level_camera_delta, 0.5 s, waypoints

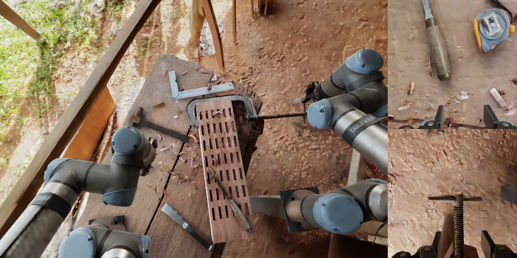R 472 780 347, 0 100 0, 8 0 -100, 50. L -165 798 128, 0 100 0, 26 0 97, 50. Camera 897, 0 95 31, 100 0 0

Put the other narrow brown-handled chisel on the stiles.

R500500500500500500499 L413530482499472500499
